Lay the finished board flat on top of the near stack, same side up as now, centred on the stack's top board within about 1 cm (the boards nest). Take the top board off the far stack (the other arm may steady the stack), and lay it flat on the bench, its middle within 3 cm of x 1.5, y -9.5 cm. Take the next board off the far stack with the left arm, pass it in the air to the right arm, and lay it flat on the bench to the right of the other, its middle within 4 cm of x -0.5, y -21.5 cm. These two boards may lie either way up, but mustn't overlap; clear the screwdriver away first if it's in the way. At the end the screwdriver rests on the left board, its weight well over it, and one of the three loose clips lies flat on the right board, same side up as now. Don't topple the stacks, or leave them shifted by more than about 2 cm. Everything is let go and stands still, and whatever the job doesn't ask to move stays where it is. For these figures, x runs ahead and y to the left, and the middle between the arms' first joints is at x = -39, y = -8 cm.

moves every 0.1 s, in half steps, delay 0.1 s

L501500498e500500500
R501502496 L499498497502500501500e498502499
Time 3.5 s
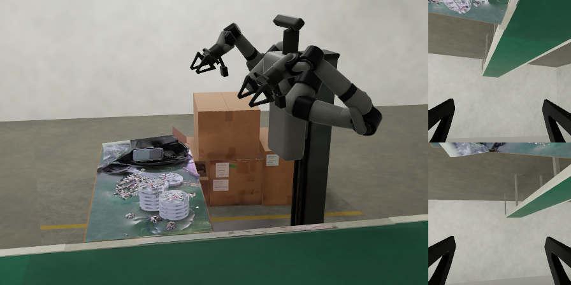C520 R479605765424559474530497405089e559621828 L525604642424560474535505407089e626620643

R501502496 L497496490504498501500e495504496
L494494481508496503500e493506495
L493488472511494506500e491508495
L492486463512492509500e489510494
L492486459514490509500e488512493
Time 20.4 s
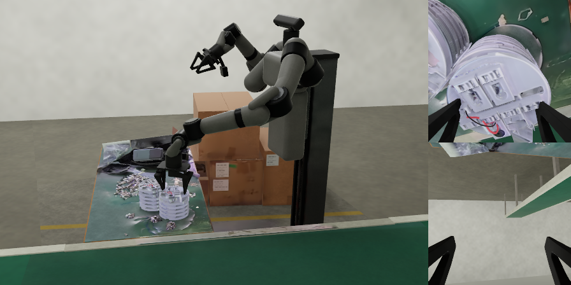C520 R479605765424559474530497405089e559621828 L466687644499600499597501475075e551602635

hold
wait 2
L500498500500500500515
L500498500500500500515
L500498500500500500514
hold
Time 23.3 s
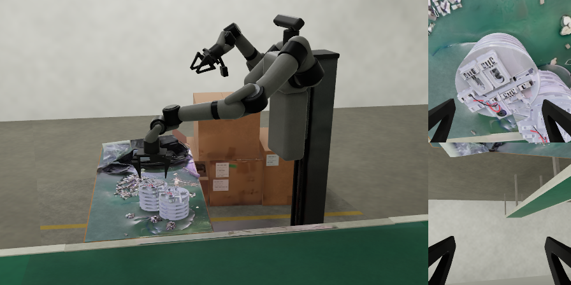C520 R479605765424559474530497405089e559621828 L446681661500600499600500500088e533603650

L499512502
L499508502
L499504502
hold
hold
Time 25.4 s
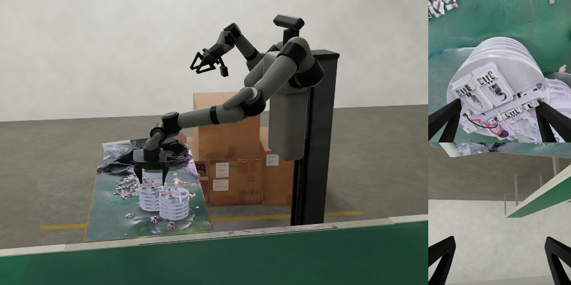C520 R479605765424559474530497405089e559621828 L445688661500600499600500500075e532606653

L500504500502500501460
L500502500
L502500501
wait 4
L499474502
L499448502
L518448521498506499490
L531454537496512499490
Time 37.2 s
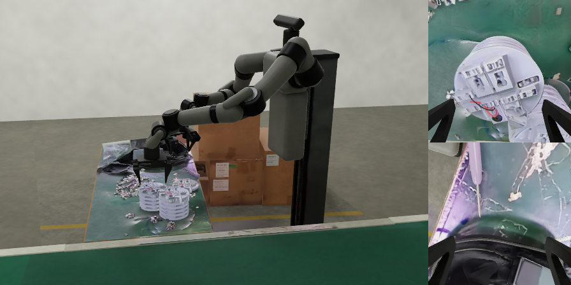C520 R467688739491600499421492439089e528638812 L446686661500600499598500517088e532607653

R542508466502502490500e488500487
R536504471500502494500e490500488
R534504476502502494500e491500490
R530502481502502494500e493500491
R523500483e494500493
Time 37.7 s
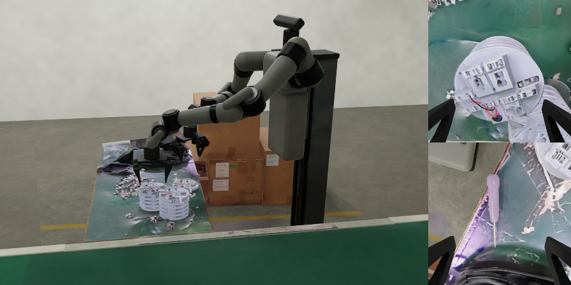C520 R477691732499600501420499441089e526638809 L446686661500600499598500517088e532607653

R517500489501500498500e495498496
R511498493e497500497
R501496496e497500497
R499496497
hold
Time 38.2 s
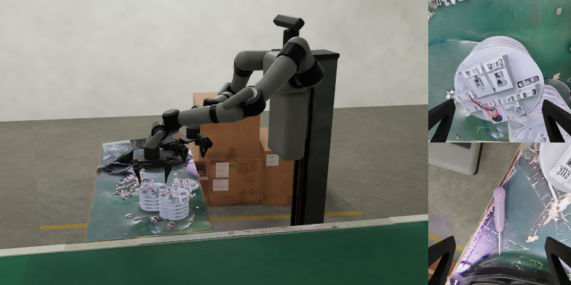C520 R479691731499600501420500440089e525638808 L446686661500600499598500517088e532607653

hold
hold
R502518501501500498460
R501534503501500498460
R501538503500500500461e490484505
R504534499498498499481e483476506
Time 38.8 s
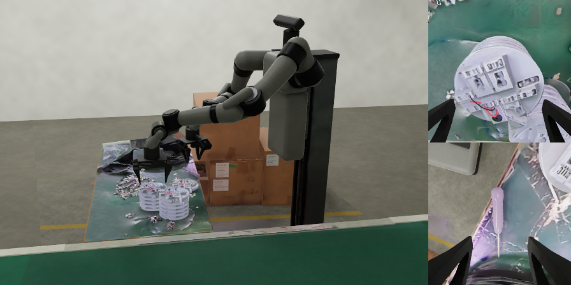C520 R480695730500600500420500440039e525638808 L446686661500600499598500517088e532607653

R497522503
R486516508
R497516503e484478503
R499514502e478472503
R494510504
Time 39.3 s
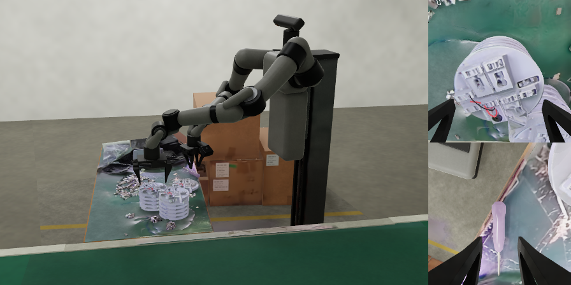C520 R482700729502600500421501439035e522634808 L446686661500600499598500517088e532607653

R490512505
R495516502e487484500
R497510501e483478500
hold
R492498504
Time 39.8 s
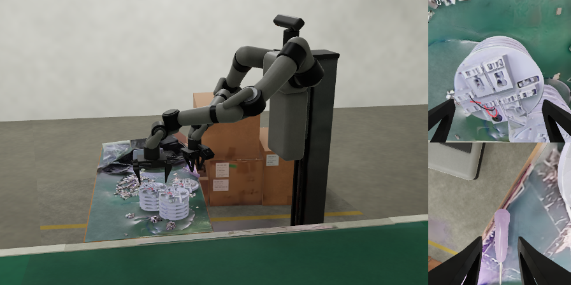C520 R481703729501600500421501439035e519631808 L446686661500600499598500517088e532607653

R497502503
R497502503
R499502504
hold
hold
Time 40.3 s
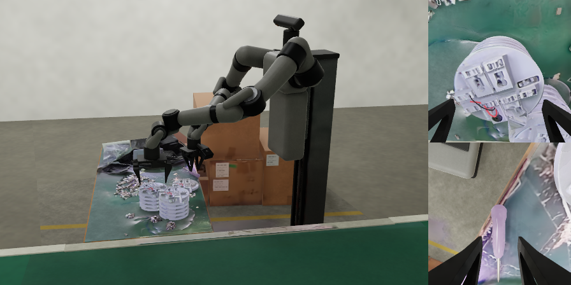C520 R480702730500600500420500439035e519630808 L446686661500600499598500517088e532607653

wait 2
R498504506
R496508511500502500500
R494516511
R499520504e494494498
R504520499e491494495
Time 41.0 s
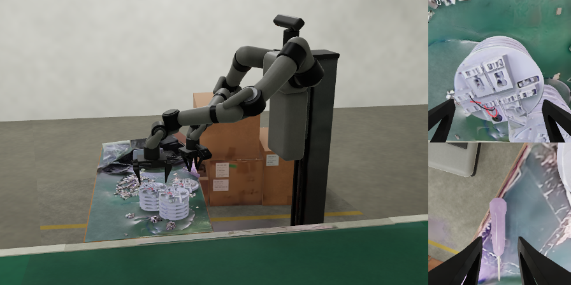C520 R479705732500600500419500441035e519630808 L446686661500600499598500517088e532607653

R501510496
R495506496
R499510496
R502508494
R501506492
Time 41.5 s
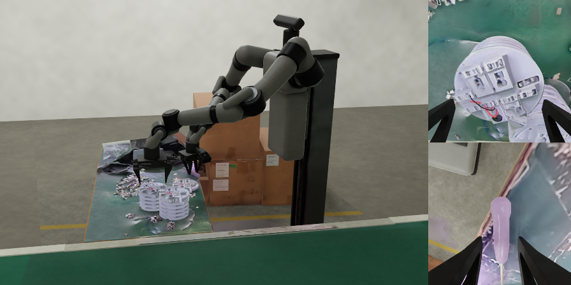C520 R478708733499600501419500442035e518630808 L446686661500600499598500517088e532607653

R502504494
R504504495
R505502493
R505502493500500500465
R505500493500500500465
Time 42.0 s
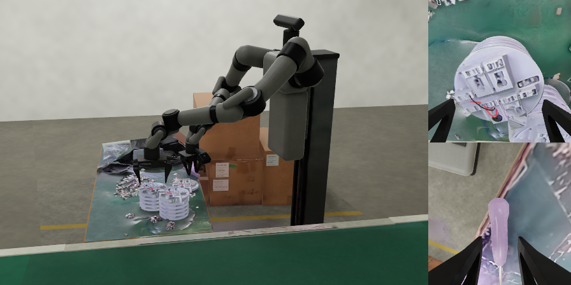C520 R478708733499600501419500442021e518630808 L446686661500600499598500517088e532607653

R506500496498498499479e496496499
R501500496500498500486
R501500498500500500486
R502502501500500500486
hold
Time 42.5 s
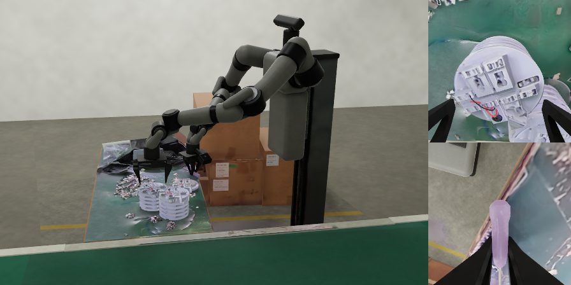C520 R479709732499600500419500441014e518629808 L446686661500600499598500517088e532607653

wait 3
R500476500
R500452500
R498438493500496500490
R489442494502496501490
R491464478503482499490
R490482464503468499490e470476478
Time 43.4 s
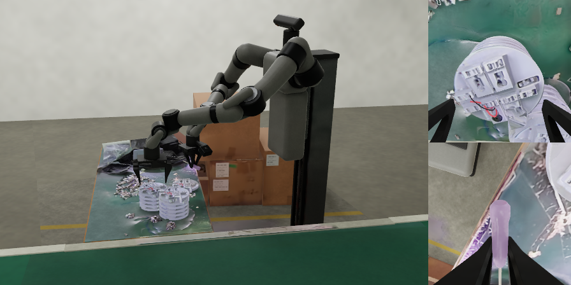C520 R478698730499600500423499437014e515625807 L446686661500600499598500517088e532607653

R489492455500462500490e466482471
R481488446497462503490
R478490443497464503490
R483492443499462502490
R486492446502462501490 L500514500
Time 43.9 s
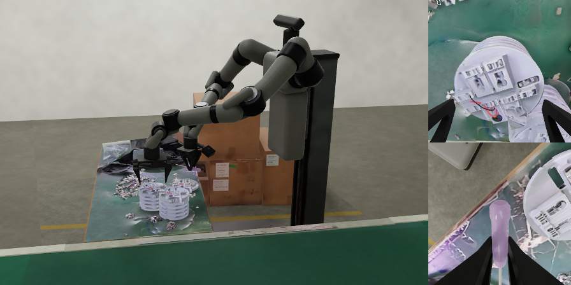C520 R477698718500600500449500414014e509623800 L446686661500600499598500517088e532607653

R484490445499462502490e470492455 L499528502
R483492447499462502490e468488452 L499532502
R482492444499462502490 L501526504
R485492443497464501490 L499512504
R489492447497468501490 L497506503
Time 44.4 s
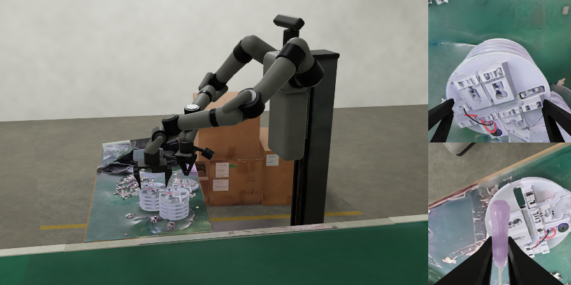C520 R474698706500600501480501402014e503623790 L446691661500600499598500517089e531609655

R490494464499478502490 L499506502
R490504479499490502490e487488476 L499506502
R491512490e491490484 L501506503
R493514495499498502490 L501506503
R497510490 L501506503
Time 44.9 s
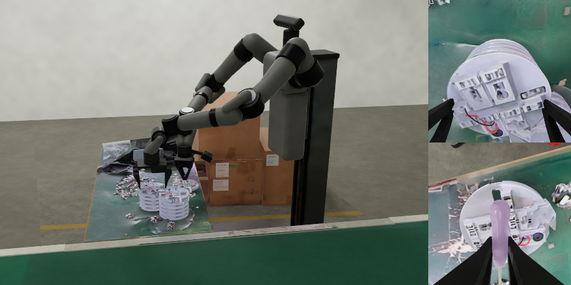C520 R472700701499600501489500401014e501623784 L445691661500600499598500517089e531609655

R500512494 L499506502500500500460
R499512497 L499504502500500500460
R503516499 L502506501500500500460
R503512499 L502504501500500500460
R503506497 L502500501500500500460
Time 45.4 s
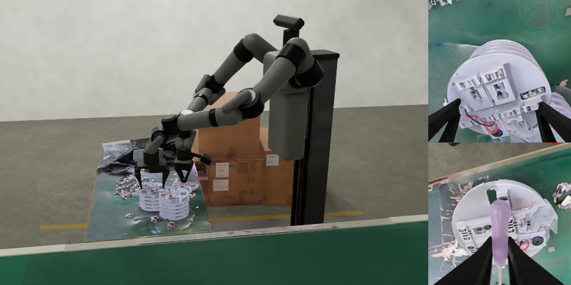C520 R472703701499600500490500401014e501624783 L445691661499600499598501517075e531609655

L502498501500500500460
hold
hold
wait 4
R500500500500500500522
R500500500500500500522
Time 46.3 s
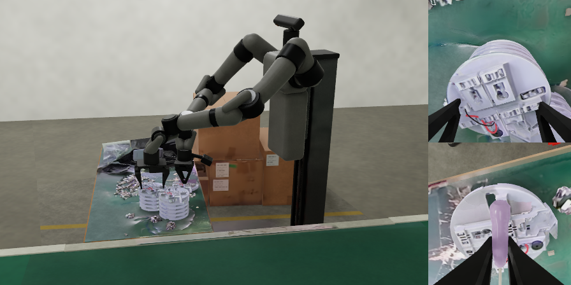C520 R472703700499600500490500400016e501624782 L445691661499600499599501517075e531609655

R500500500500500500519
hold
hold
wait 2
R500474500 L500474500
R500448500 L500448500
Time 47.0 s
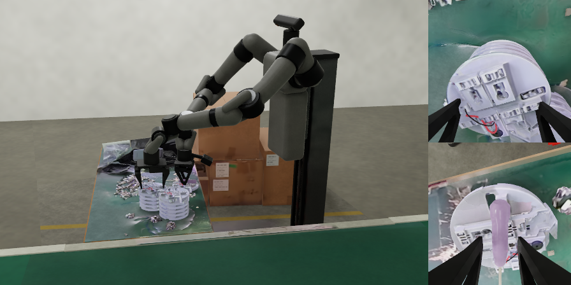C520 R472703700499600500490500400034e501624783 L445691662499600499599501517075e531609655

R494438504495500496500 L504436501502498501490
R480444514491502495500 L499430497503496503490
R475456521483506489500 L506448502518496504490
R479462518472508483500 L512468509531496507490
R477464517468508482500 L512476507536494511490
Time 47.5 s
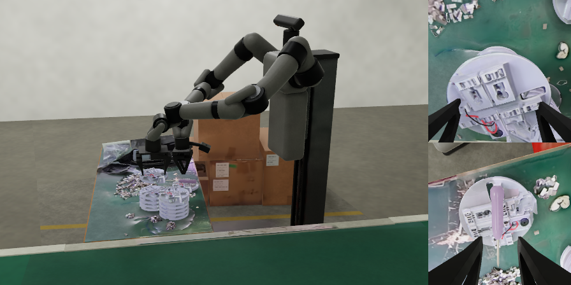C520 R470690700508599485488486402034e501619789 L447677667496599511599502517075e536605648

R479472522469508480500 L518486509537494509490
R482474521469508480500 L517486517539494510490
R477474522469510480500 L515480518538494512490
R480470518469508480500 L515482516538494512490
R481470517467508479500 L518484515538494512490
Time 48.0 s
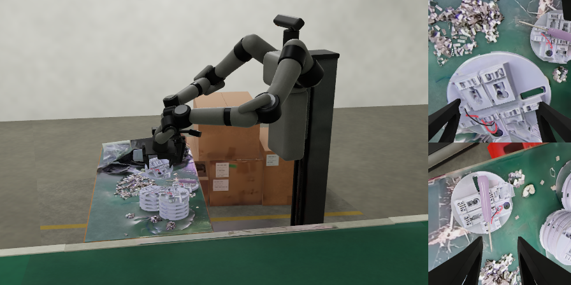C520 R466681703522587457479461410034e502618795 L451674673487589544598503521075e546610639

R480470514467508479500 L518484515536494511490
R481470512470510478500 L517484517537494509490
R483466506469508480500 L513480517538494512490
R482464502466508481500 L513480517538496512490
R481464499467508479500 L515482516538496512490
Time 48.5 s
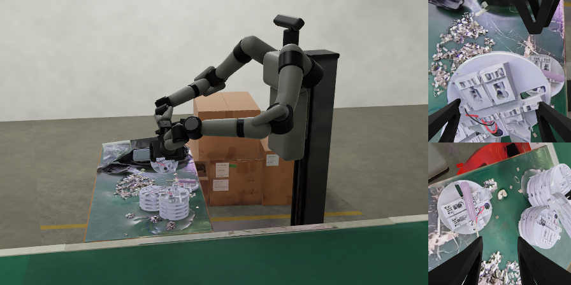C520 R461674706531569435466444424034e503620797 L456670679479570568597504525075e555617635

R486462493465506479500 L515482518539494510490
R486462491466506481500 L515482518537494509490
R488462491467506479500 L515480518536494511490
R489462490467506479500 L515478518538494512490
R487462489468506482500 L515480518538494512490
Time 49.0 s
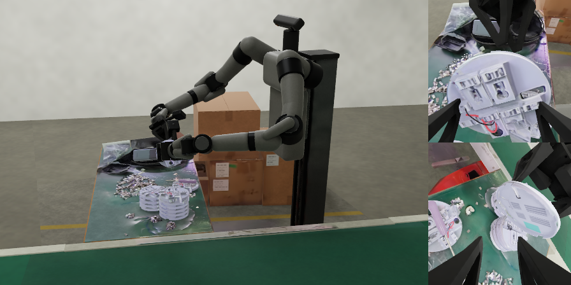C520 R457663704536536414449431449034e503625792 L461665687472538588596503529075e563626635

R495476492481504489500 L508490507523496506490
R494480493484502490500 L505488504519496505490
R491476495481504489500 L504482506523496508490
R492474493481504489500 L502480507522496510490
R497484497488502493500 L502488505513496505490
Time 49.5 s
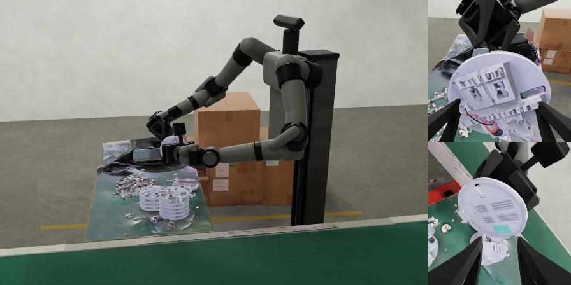C520 R455658703536518408441429463034e503628788 L463663689468520593595501532075e567632636

R496488499491502495500 L502490505514498503490
R494486498489502494500 L499484502515498505490
R494484498488502493500 L499484502514496507490
R495486496488502493500 L501486504514498507490
R495486496488502493500 L503492503515498505490
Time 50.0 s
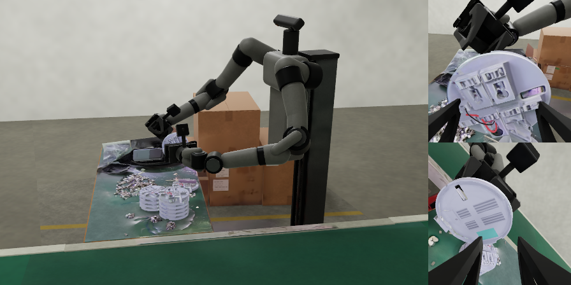C520 R454654702535506406436429471034e504631786 L465662692467508594594500533075e569636638

R497488497491500495500 L499486502511498504490
R498494499 L496492494
L495494492
R497498501 L493494491
L493492491
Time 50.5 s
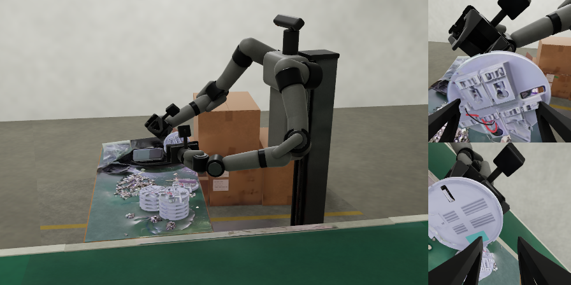C520 R454653701534501406433430475034e504632785 L466661693467502594594499533075e570638640

L493492491
L496494494
L499498497
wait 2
R504496489
R508496477
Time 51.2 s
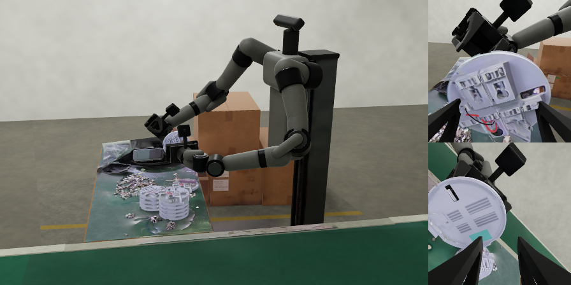C520 R454653701534501406434429475034e504632784 L465660693466501594594500534075e570638640

R510496472
R510498472
R509500480
R507500481
R506502483
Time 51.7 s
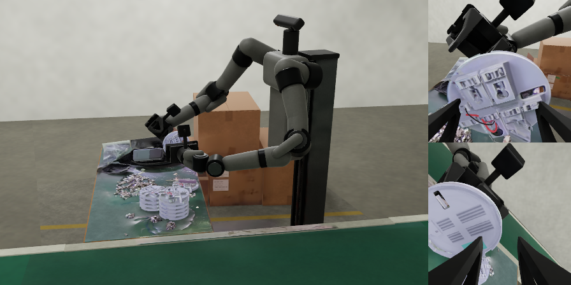C520 R455652696534501406434429476034e504632784 L465660693466501594594500534075e570638640

R509500480
R508500484
R508502484
R509502482
R507502486
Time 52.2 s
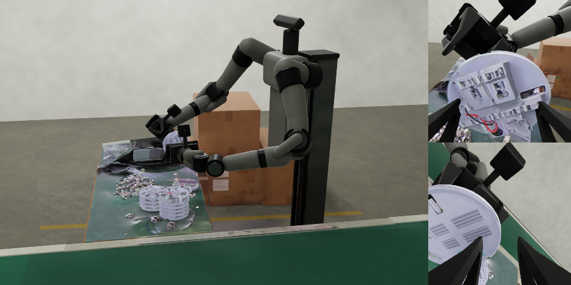C520 R456651693534501406434429476034e504633783 L465660693466501594594500534075e570638640

R505502491
R503504492
R503504492
R502502494
R501502496501500498465
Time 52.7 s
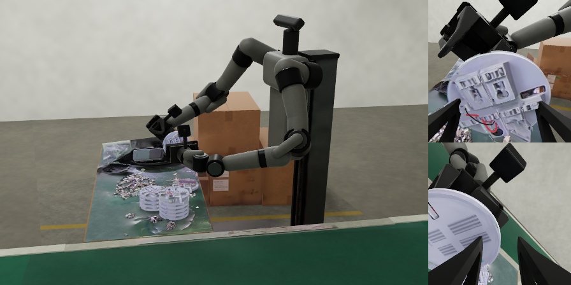C520 R457651692534500406434428476034e504633783 L465660693466501594594500534075e570638640

R501502498501500498465
R503502499501500498479
R500500500500500500492
R500502500500502500492
R500500500500502500492
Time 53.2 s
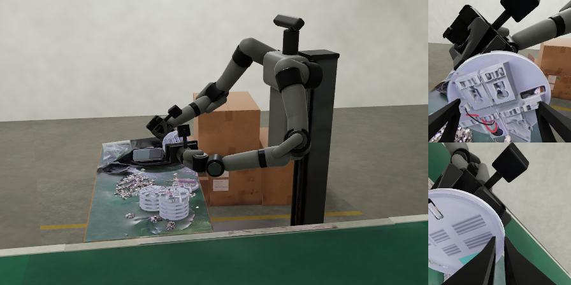C520 R457651691534501406434429476008e504633783 L465660692465501594594500535075e570638640

hold
hold
hold
hold
L501500503500500500515
L500500500500500500515
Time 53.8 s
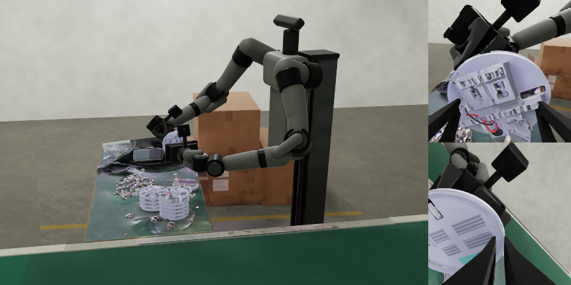C520 R457651691534500406434429476008e504633783 L465660692465501594594500535075e570638640

L500500500500500500514
hold
hold
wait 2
L508500479
L514500461
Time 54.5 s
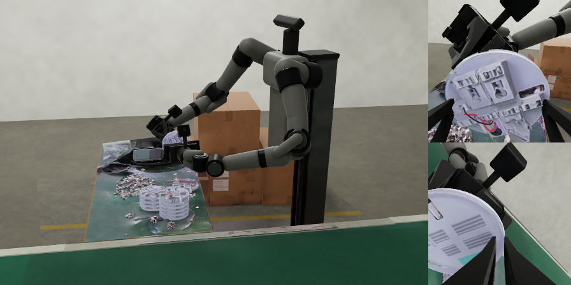C520 R457651691533500406434429476008e504633783 L465660692466500594594500534088e571638639

R497504514 L520494439
R492508527 L523492425
R492508529 L521494435
R493516525512500502493 L521492437
R494516523521500508493 L524484434
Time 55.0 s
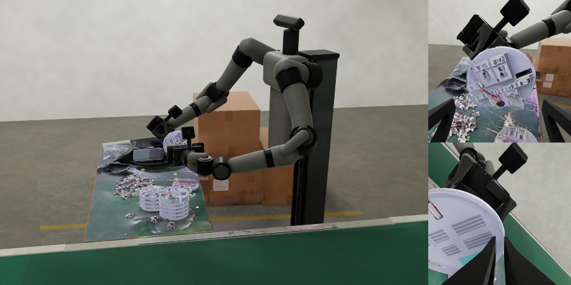C520 R457653695535501406434430475008e504632785 L471657679467500594594501533088e575634635

R494516521524500509493 L521482431
R496510518524502511493 L523482432
R498518516527502512493 L525482432
R496518516524500511493 L519486441
R496520518526500511493 L514490450
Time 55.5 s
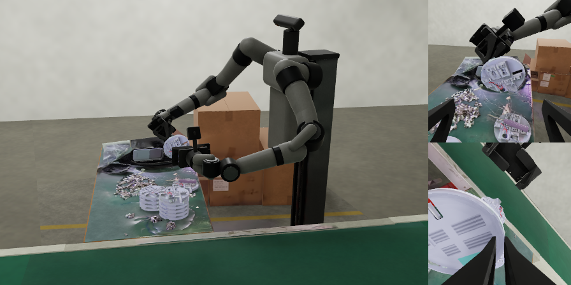C520 R457658698534522409439431461008e504627792 L476653664466500594594501534088e579629631

R500524517531500514493 L515488459
R501526522535502515493 L509492469
R496526524535502515493 L504498484
R496528522535502515493 L501500496
R499528521535502515493
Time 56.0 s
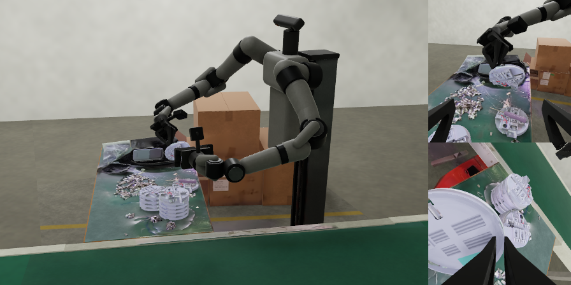C520 R459666702530550419446439442008e504619798 L478651658466501594594501534088e580627629

R499526521535500515493
R496524524537500516493
R498524523537500516493e502480513 Le498488495
R500526523537500516493e502484511 Le498488495
R502530524535500515493 L501504498
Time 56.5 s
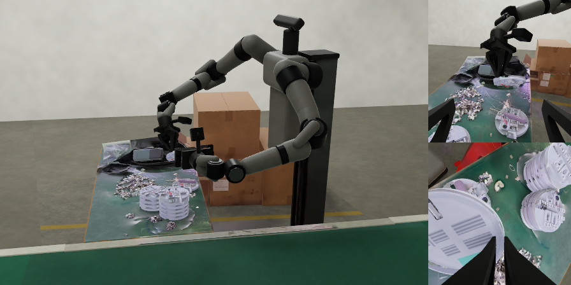C520 R460674707521578441453456424008e504612801 L479652658466500594594500534088e580627629

R501532526536500513493 L497498497
R500528523538500514493 L498498499
R497522520537500516493 L498498499
R498522518535500515493
R499524519535500515493
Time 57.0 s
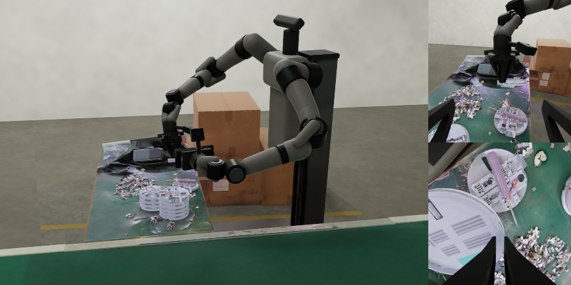C520 R461684714511595470455478413008e503610801 L478652658466500594594500534088e580626629

R502524513535498515493
R500522511533498514493
R497522508529498513493
R498526506527500512493
R499536502514500507493
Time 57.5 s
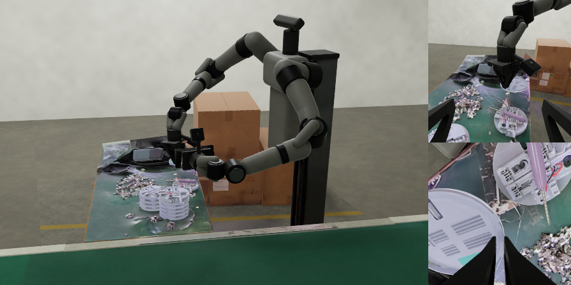C520 R463691717501600498458498409008e502610797 L478652658466500594594500534088e580626629

R497540503
R494538504
R497534503
R499526496
R499522496
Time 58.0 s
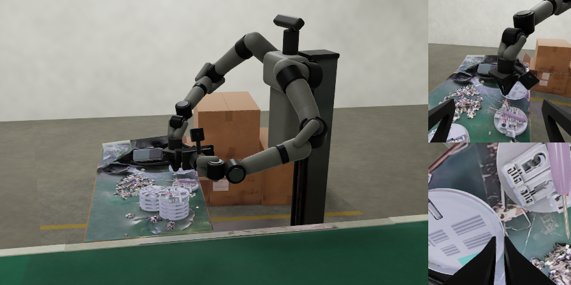C520 R462699718499600500457500410008e501614794 L478652658466500594594500534088e580626629

R499518497
R498516499
R499514497 Le497490497
R499516497 Le497488497
R499516497e504518495
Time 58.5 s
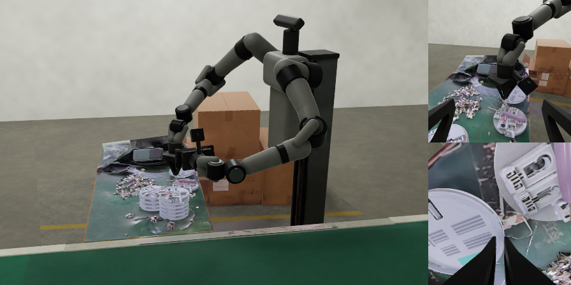C520 R462703718499600500457500410008e502616793 L479652658467500594594499533088e580625629

R499512497 L499498497
R501506498
hold
hold
hold
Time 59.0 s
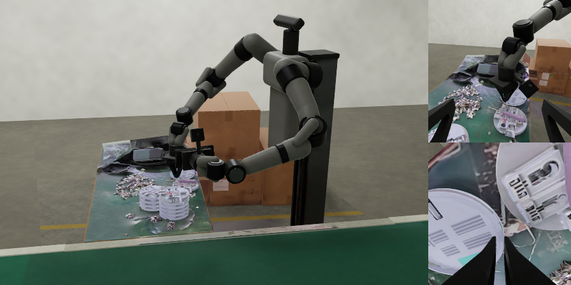C520 R463705718499600500457500410008e502618792 L478652658466500594594500534088e580625629

hold
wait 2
R497500501500500500514
R498500499500500500514
R497500501500500500513
hold
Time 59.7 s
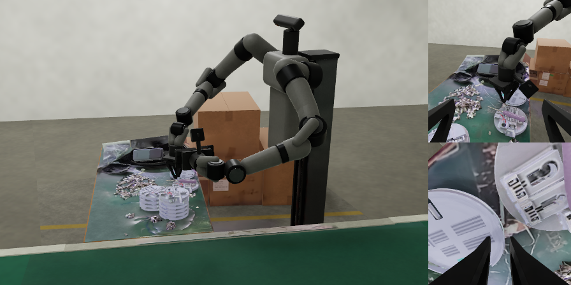C520 R463705718500600500458500409020e502618792 L478652658466500594594500534088e580625629

hold
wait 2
R499476502
R500452500
R498438493
R492438493
